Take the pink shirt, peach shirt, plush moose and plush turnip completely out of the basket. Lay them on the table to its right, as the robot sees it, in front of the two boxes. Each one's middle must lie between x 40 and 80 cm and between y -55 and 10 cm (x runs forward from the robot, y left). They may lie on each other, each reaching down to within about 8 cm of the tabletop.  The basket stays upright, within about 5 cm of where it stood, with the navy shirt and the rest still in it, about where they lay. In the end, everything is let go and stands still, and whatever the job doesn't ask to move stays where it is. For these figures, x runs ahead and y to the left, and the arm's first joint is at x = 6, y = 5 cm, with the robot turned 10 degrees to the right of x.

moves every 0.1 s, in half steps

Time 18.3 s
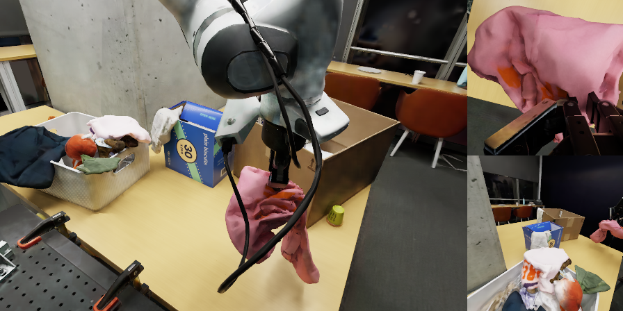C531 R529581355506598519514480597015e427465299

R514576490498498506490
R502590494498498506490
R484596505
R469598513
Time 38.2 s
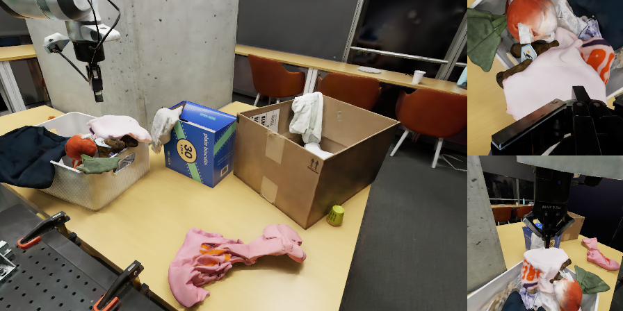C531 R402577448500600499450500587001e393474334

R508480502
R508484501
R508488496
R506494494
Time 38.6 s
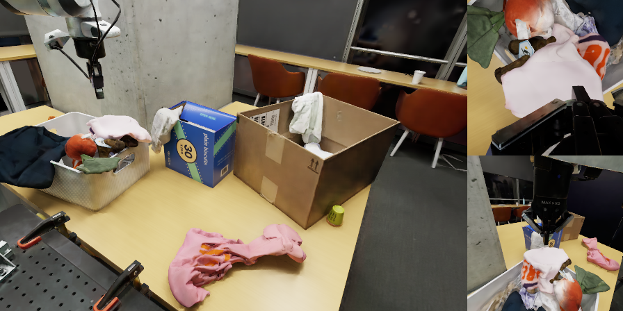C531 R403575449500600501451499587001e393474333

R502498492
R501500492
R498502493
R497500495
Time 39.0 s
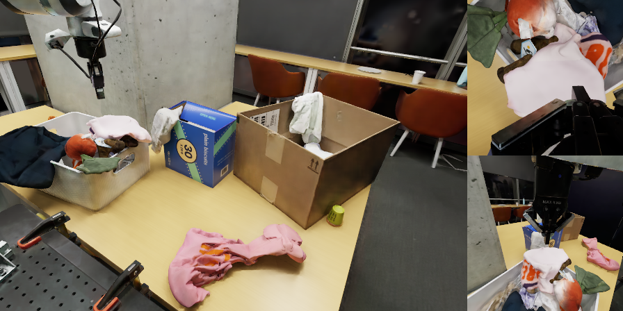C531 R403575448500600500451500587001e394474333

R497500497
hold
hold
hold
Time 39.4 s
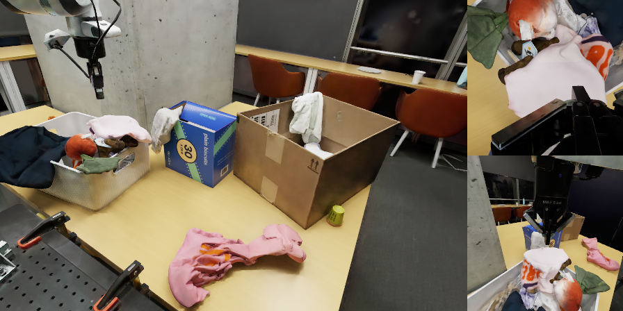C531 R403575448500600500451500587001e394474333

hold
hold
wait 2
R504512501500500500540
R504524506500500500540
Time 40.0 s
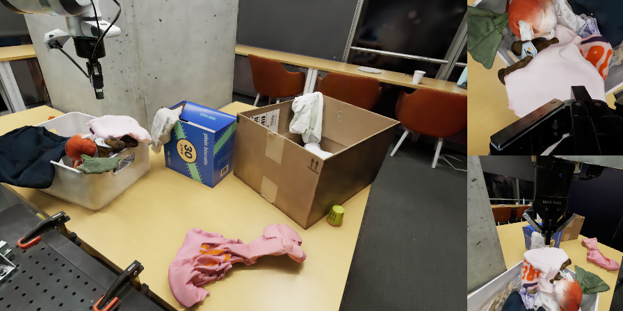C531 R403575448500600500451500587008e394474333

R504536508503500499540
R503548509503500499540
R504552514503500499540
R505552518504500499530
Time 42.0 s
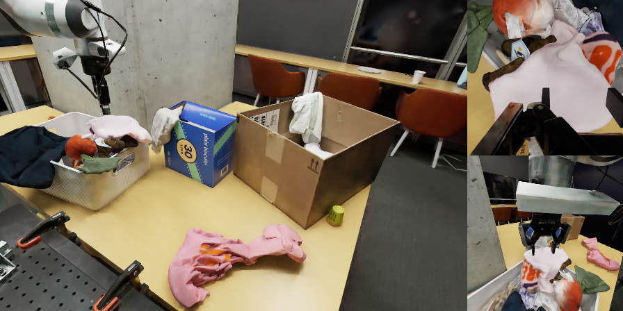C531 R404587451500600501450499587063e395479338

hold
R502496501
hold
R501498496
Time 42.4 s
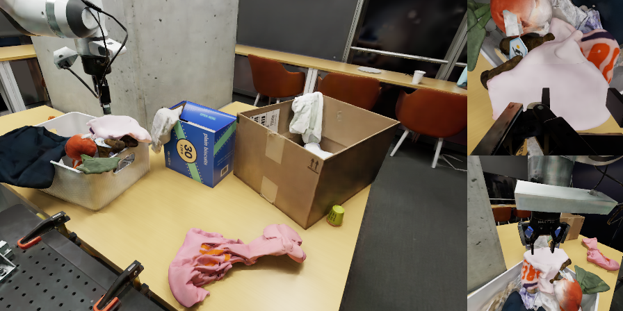C531 R404587451500600501450499587063e395479338

R499500496
R499500496
R499500496
R499500496
R497500495
R497500495
R497500495
R497500495
R497500495
R497500495
R497500495
R497500495
R499498497
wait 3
R499502497
R498508499
R496512501
R496516501
R496520505
R498522506
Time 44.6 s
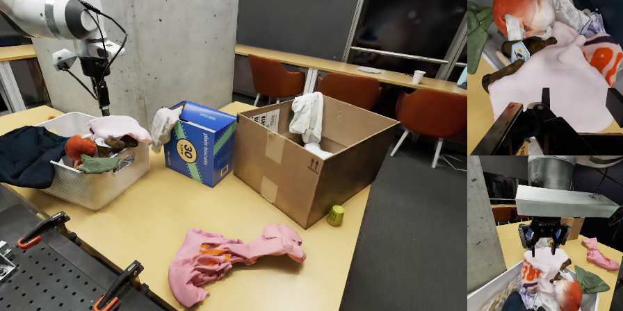C531 R403588450500600500450500586063e394479338

R499524510
R499528510500502500500
R500526513
R500526515
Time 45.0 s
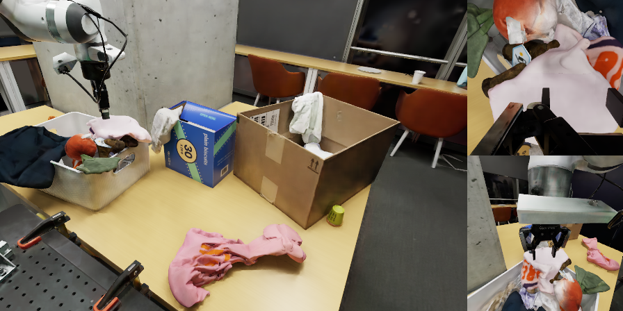C531 R403591449500600499450501586063e394480339

R499526516
R500524519
R500526519
R502526521
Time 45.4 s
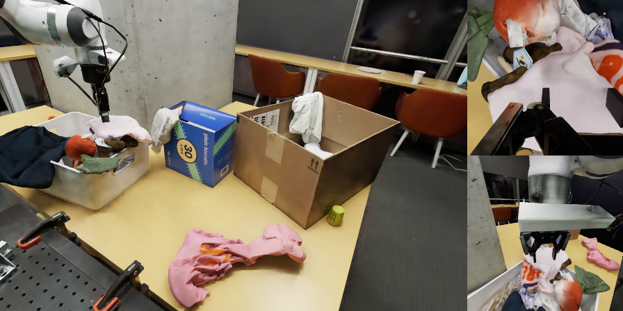C531 R403593449500600497450502586063e394481340

R502526521
R502526521
R502528521
R502526521
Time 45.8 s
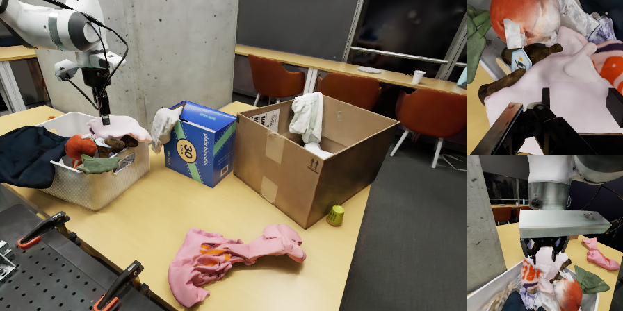C531 R403595449500600497450502586063e394482340

R502528521
R502528521
R502526521
R502526521
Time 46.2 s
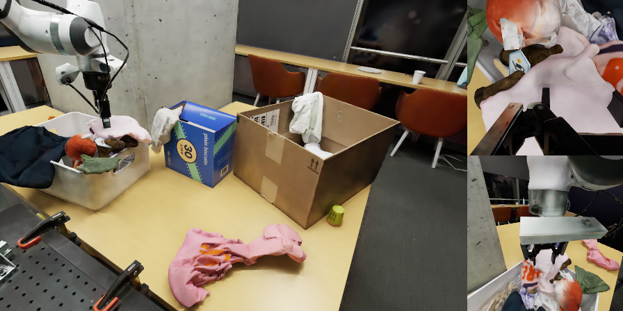C531 R403598449500600497450502586063e395483341

R502528521
R502526521
R502528521
R502528521
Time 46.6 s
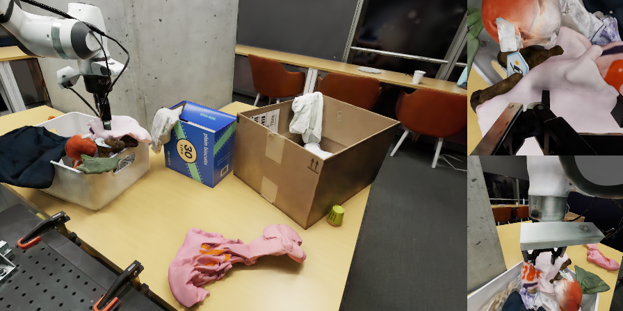C531 R403601449499600497450502586063e395484342

R502526521
R502528520
R502528520
R502528520
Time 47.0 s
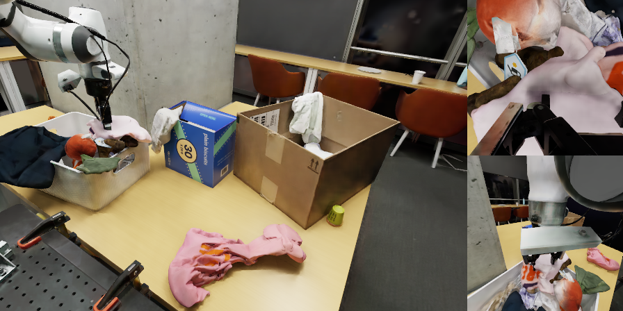C531 R403603449499600498450502586063e395485343

R502528520
R502530520
R502532520
R500538519
R500542519
R500544519
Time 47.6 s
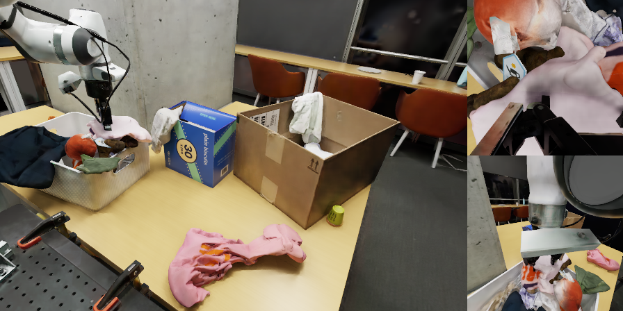C531 R403604449500600498450502586063e395486343

R500550519
R500554519
R500500500500500500500
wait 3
R501504498500500500460
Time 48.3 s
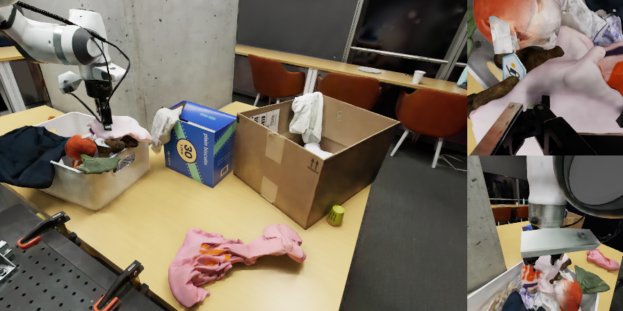C531 R403604449500600498449502586061e395485343

R501504498500500500460
R500504500500500500460
R497508503502500501460
R493510508504500501460
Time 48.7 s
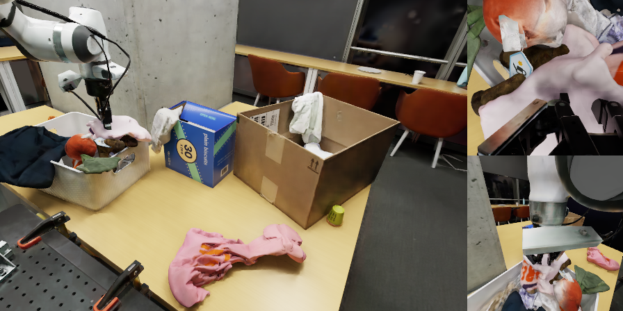C531 R404603448500600497449503586024e395485342

R494512506502500501472
R494512506502500501481
R494512506502500501482
R494512506502500501482
R494510506
R494510506
R494510506
R494510506
R494510506
R494510506
R494510506
R494510506
R494510506
R494510506
R494510506
R494510506
R494508506
R494504506
R494500506
R494496506
R494492506
R494486506
R494480506
R494474506
R494470506
R494464506
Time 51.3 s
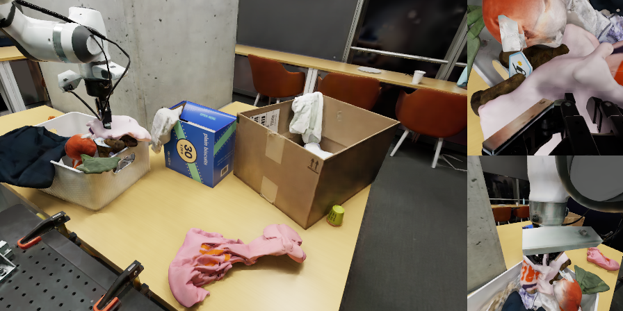C531 R403603448500600497449503586019e395485342

R494464504
R496466505
R497468503
R497470503
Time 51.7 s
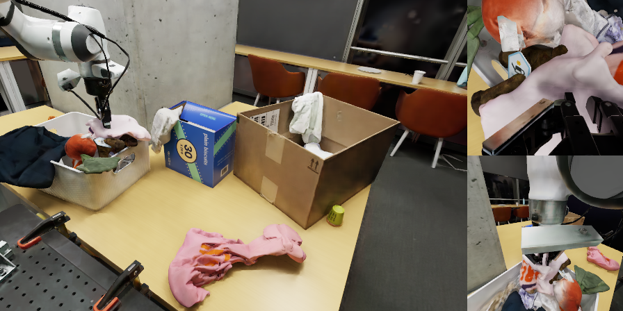C531 R403602449500600497449503586019e394484342

R497470503
R497470503
R499472502
R500478500
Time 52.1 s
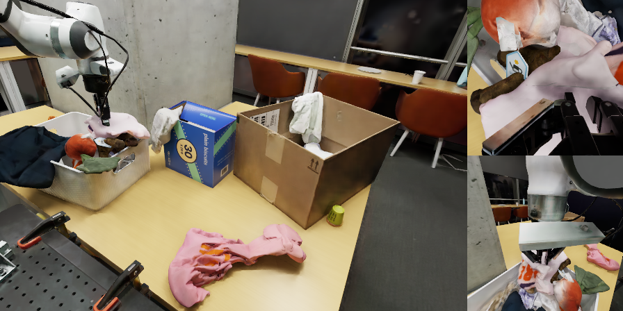C531 R402599449500600498449502586019e394484342

R503486497
R503496497
R503504497
R503506499
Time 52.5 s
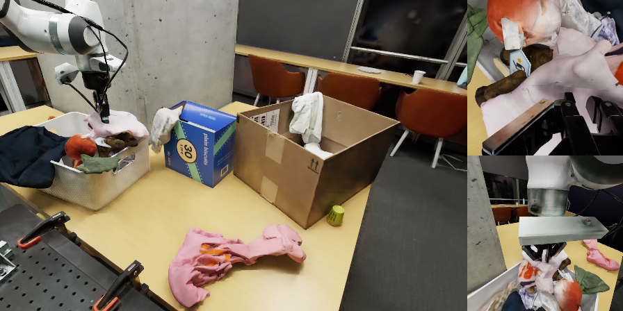C531 R402597449500600498449502586019e394483341

R503506499
R502506501
R502506501
R504506501
R504506501
R502506501
R501504503
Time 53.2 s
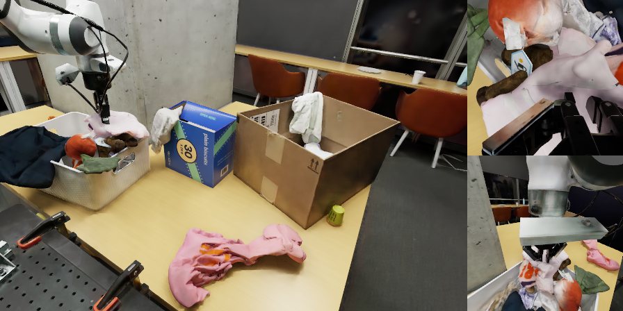C531 R403598449500600497449503586019e394483341

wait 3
R499500504
R499500504
R499500504
R499486504
R499472504
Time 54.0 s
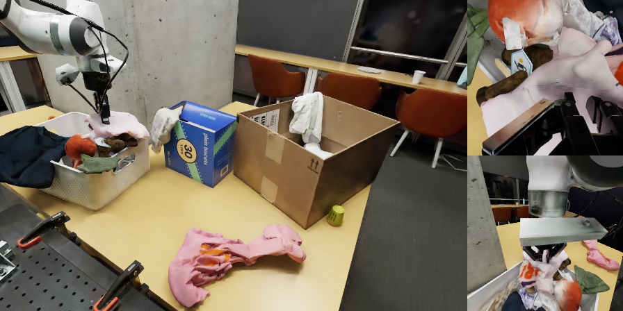C531 R403598449500600497449503586019e394483341

R499456502
R499442497
R497432491
R497424484
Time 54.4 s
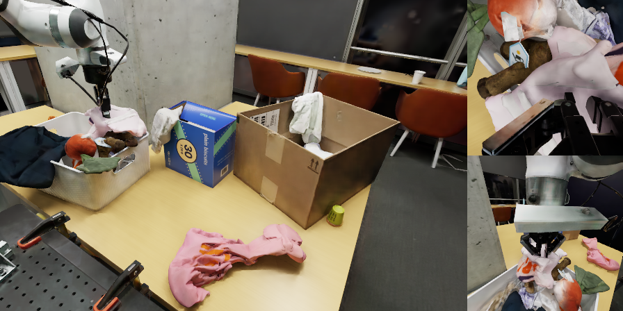C531 R403592451501600498450502586019e394482340

R496422480
R495424477
R493426475
R494428473
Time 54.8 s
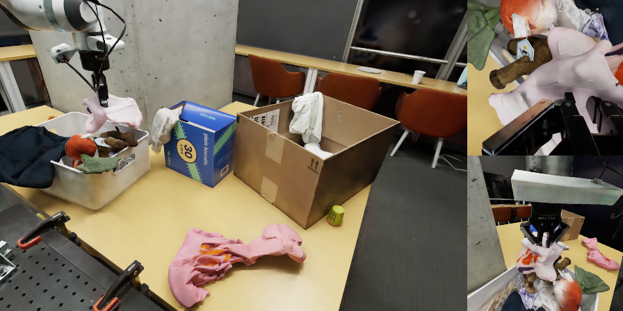C531 R404583450501600498450502587019e394478337

R494428473
R495430471
R493446475
R495464477
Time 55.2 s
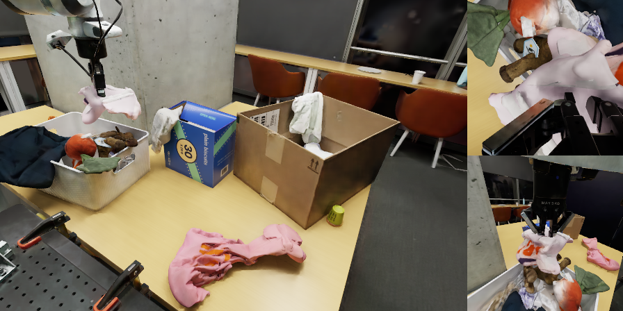C531 R404575449501600498450502587019e393475334

R494480479
R493490481
R493492481
R495492484
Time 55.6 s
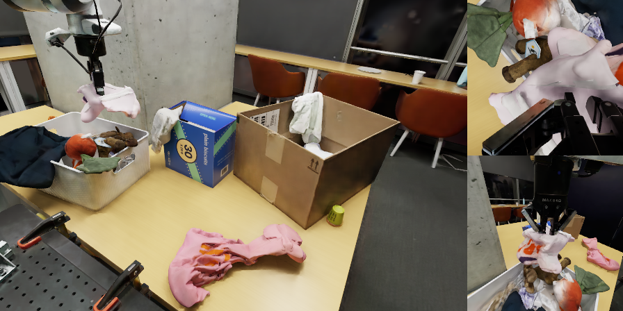C531 R403574448501600498450502587019e393474334

R496492486
R497494489
R498496493
R499500496
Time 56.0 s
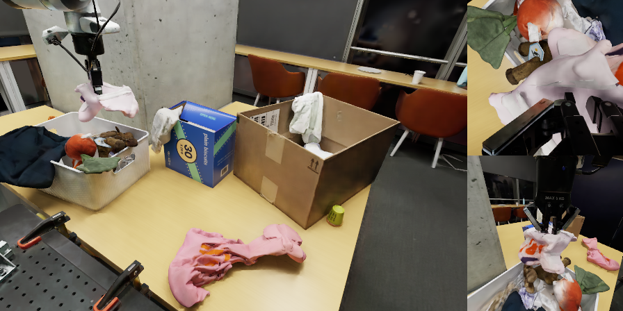C531 R403572446500600497450503586019e393473333

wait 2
R501502504
R501502504
R500502506
R500502506
R500502506
R500500506
R500502506
R500502506
R500500506
R500500506
R500502506
R501502504
R501502504
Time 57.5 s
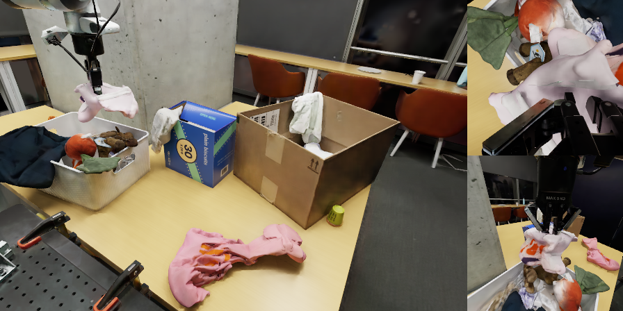C531 R403572446500600497449502586019e393473332

R501502504
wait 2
R523502493
R548502482
R573502469500498500490
R589502459500496500490
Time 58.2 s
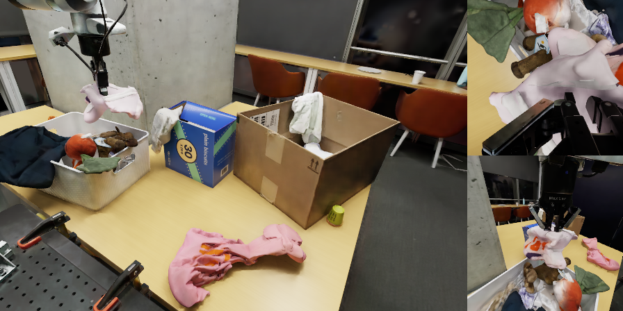C531 R409573445500600498449502586019e395473332

R577500455
R575498448500492500490
R573494443500490500490
R576492438500490500490
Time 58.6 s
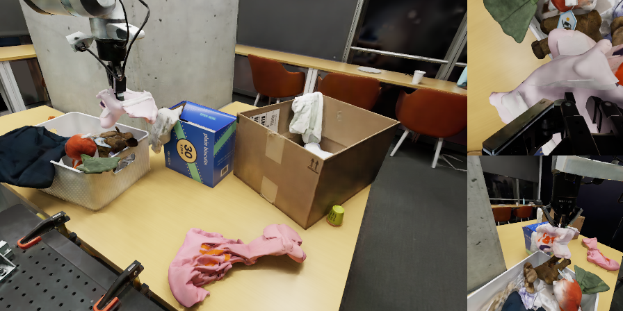C531 R422574441500600497447502585019e399472330

R557490447500492500490
R559494447500492500490
R561498446500492500490
R571504443500492500490
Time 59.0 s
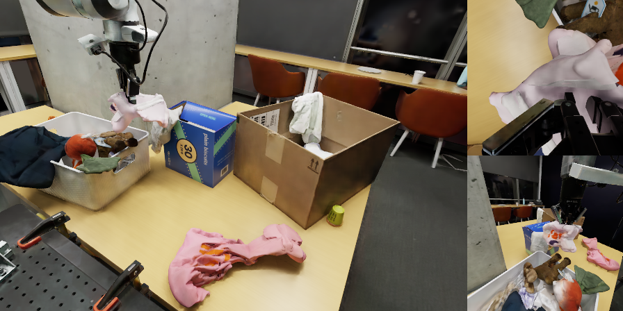C531 R432575436499600497444502583019e402471328

R558502449500494500490
R561506448500492500490
R563510447501492498490
R571512443501490498490
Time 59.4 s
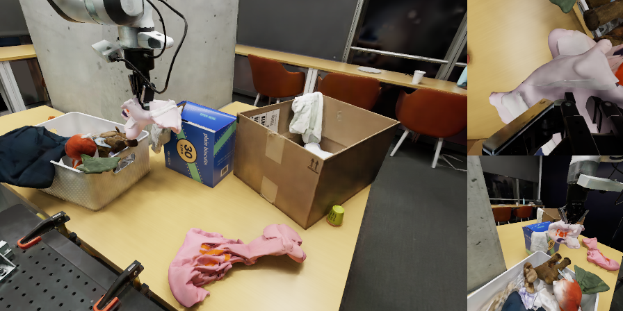C531 R443577431500600497441502581019e405470326

R556508451501492498490
R558512449500492500490
R560516450500492500490
R567520448500490500490
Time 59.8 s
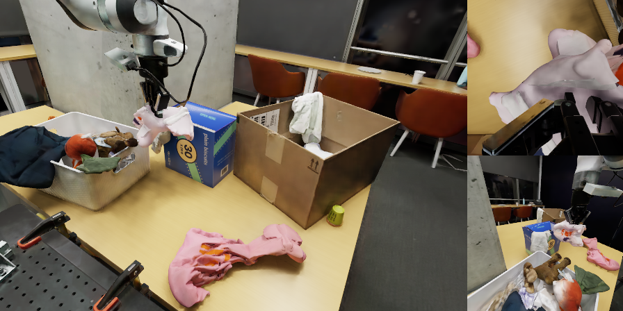C531 R453580426500600497438502578019e408470325

R554518456500492500490
R556522457500492500490
R560528458500492500490
R568534457500490500490
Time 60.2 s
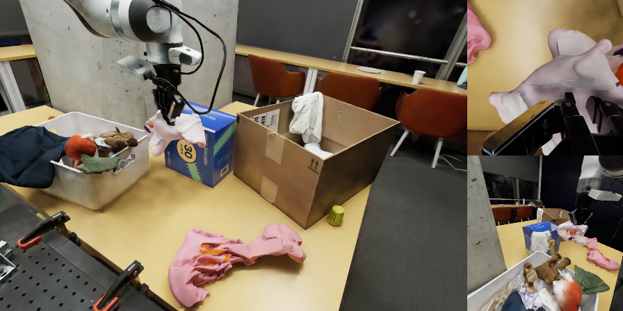C531 R462583421500600497435502576019e411471324

R555530465500492500490
R560532464500492500490
R562534463500492500490
R571536462501490498490
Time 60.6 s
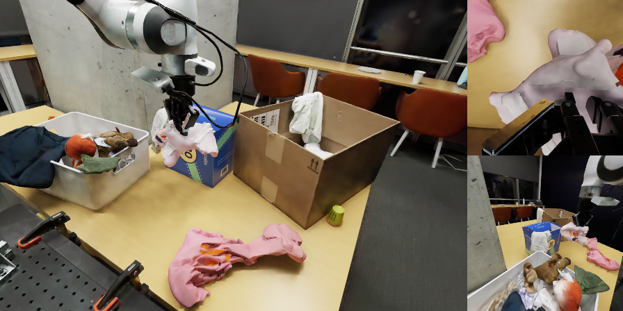C531 R472588416500600497433502574019e415472324

R558528468501492498490
R560532469500492500490
R563534468500492500490
R572538466500490500490
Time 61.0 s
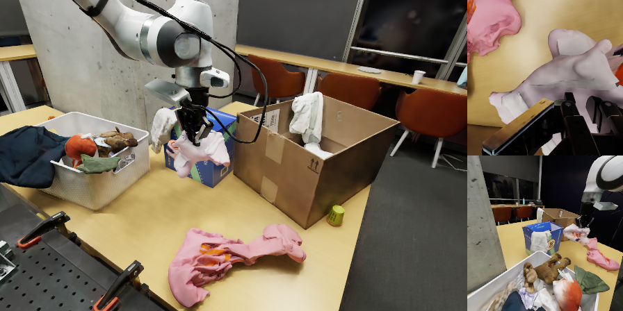C531 R481593410500600498430502571019e419475324

R560530475500492500490
R562536478
R563544480
R570552478
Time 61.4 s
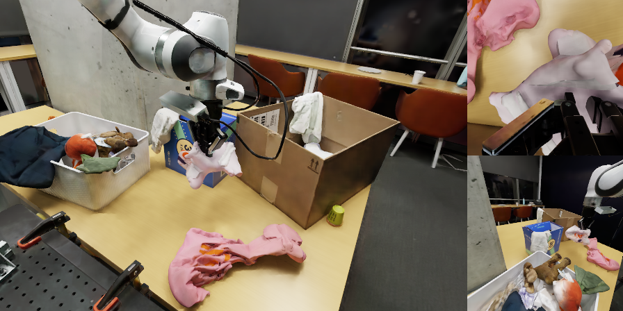C531 R490598406500600498428501570019e424478324

R556544482
R554554484
R550562487
R551572485
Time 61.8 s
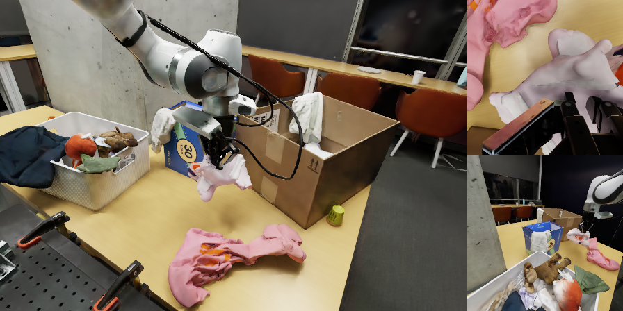C531 R498606402499600498428501570019e428483325

R541558490
R534568492
R526574498
R521576500
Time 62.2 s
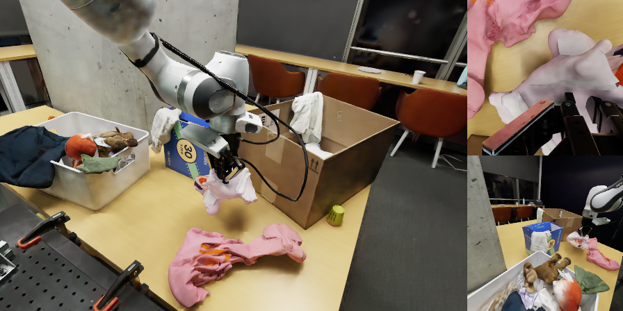C531 R502617401499600498428501570019e432489327

R519576500
R516568501
R516556501
R515544500
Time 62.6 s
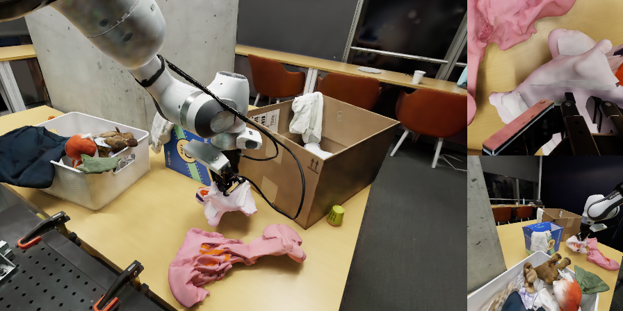C531 R503627400499600498428501570019e435495330

R512528502
R512522502
R510518501
R510518501
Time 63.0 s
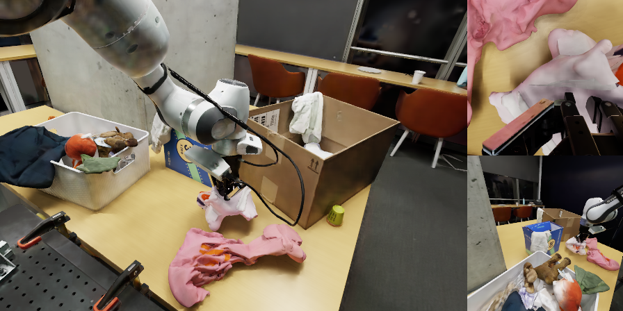C531 R504631400499600498428501570019e436498331

R509520499
R509520499
R509520499
R509514499499496497514
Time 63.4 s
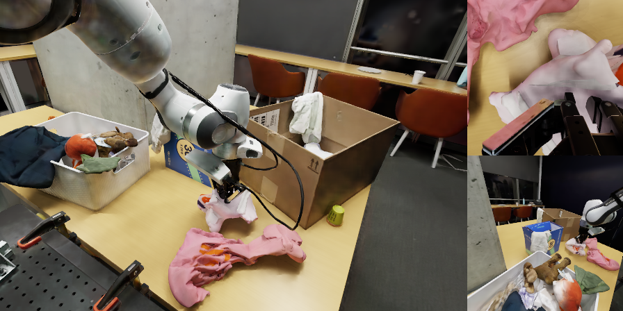C531 R504633400499600498428501570019e437500331

R506510500499496497511
R507506498499496497511
R505504497
R503504497
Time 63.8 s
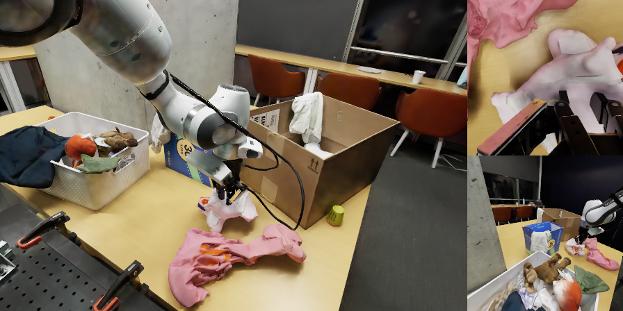C531 R505633401500600498428501569030e437501331

R504506495
R504506495
R503506497
hold
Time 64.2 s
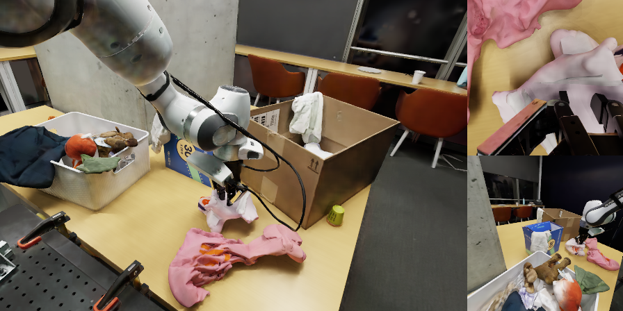C531 R505634400500600498427501569030e437501331

hold
hold
hold
hold
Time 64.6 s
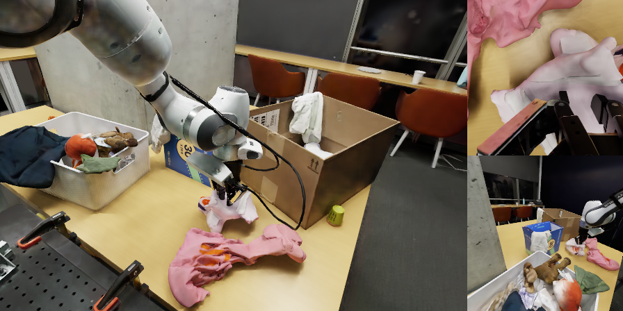C531 R505634400501600497427502568030e436501332

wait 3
R498474499
R498448499
R496414501
R492384498
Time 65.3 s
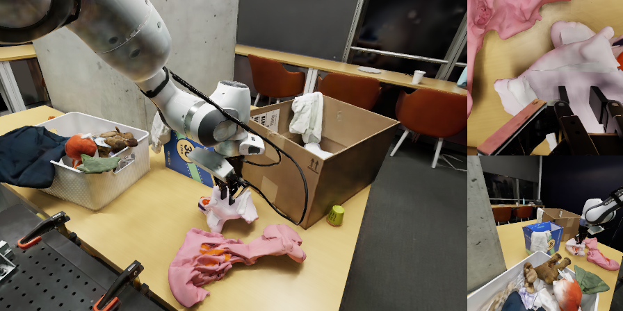C531 R507630402502600499427502568030e436499331

R468360494497498503500
R446346493496496505500
R403360494496492505540
R370380494496488507540
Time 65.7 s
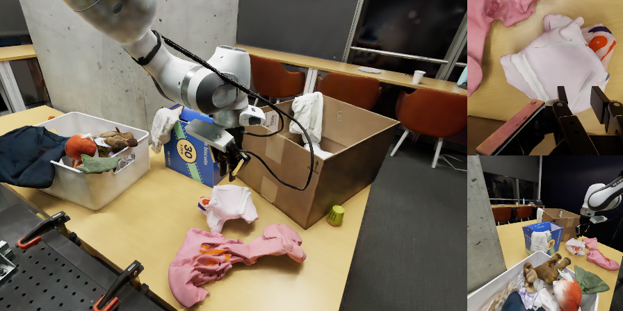C531 R503611406503600500425502566037e431489328

R383422486494492506540
R384446482494494506540
R392462478494494504537
R391466480495494503528
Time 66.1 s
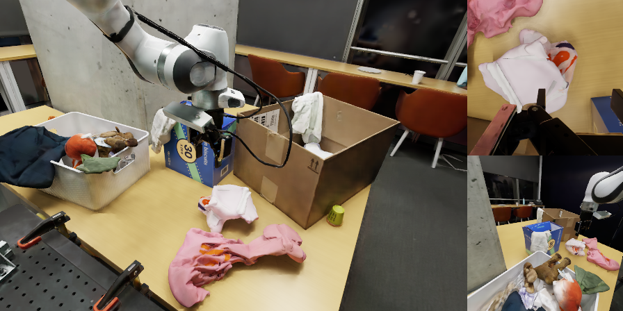C531 R489603409501600500422501562076e424480327

R412470480495496503518
R411466484497496501508
R407464487498496499500
R400462491498494499500
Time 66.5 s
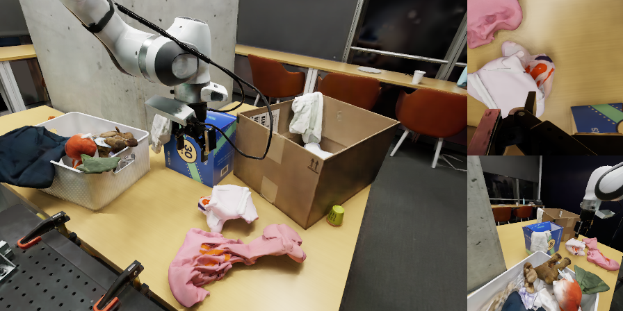C531 R477600410499600499420500560089e419476325

R418466488
R415464490499494497500
R413464489499494497500
R406462493499494497500
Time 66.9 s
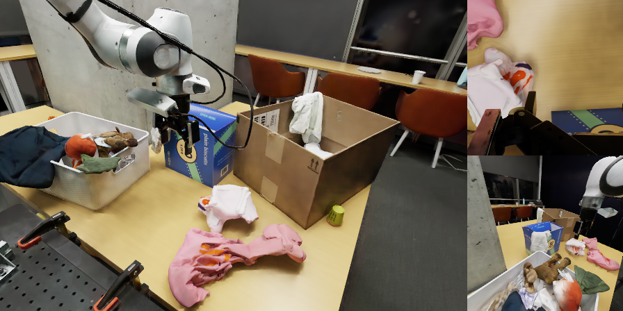C531 R466597413498600499418499557089e414472324

R421468490
R420466489499496496500
R417466490499494496500
R408464492499494496500
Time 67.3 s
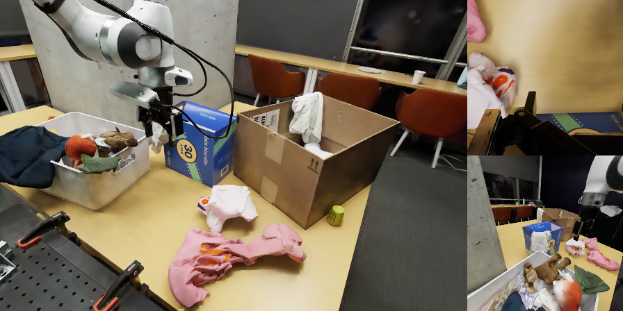C531 R454594415498600499416499555089e410469322

R424468488499494496500
R421466490499494496500
R420466489499494496500
R410464492499494497500
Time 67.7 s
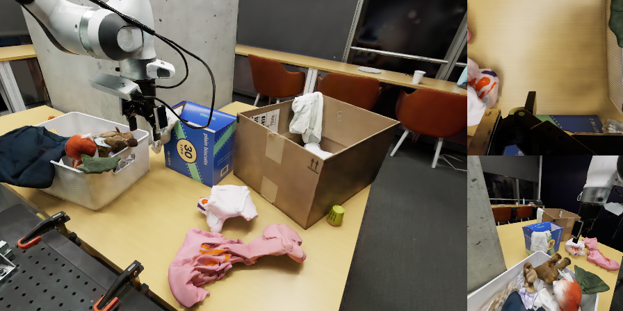C531 R443591418498600500414499552089e406467321

R426468487
R424468488499494497500
R421468485499494497500
R411468488497494497500
